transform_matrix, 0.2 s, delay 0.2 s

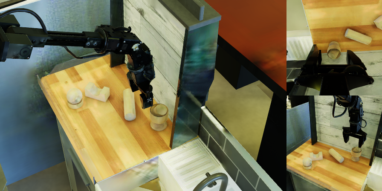R 402 17 130, 15 -1 -99, 4 100 0, 56. Camera 74 -632 869, 32 62 -71, 89 -45 0
matrix: -0.988 0.041 0.148 0.402 0.040 0.999 -0.008 0.017 -0.148 -0.002 -0.989 0.130; gripper: 0.056

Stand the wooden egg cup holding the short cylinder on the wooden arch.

matrix: -0.963 -0.199 0.183 0.432 -0.197 0.980 0.034 0.014 -0.186 -0.004 -0.983 0.120
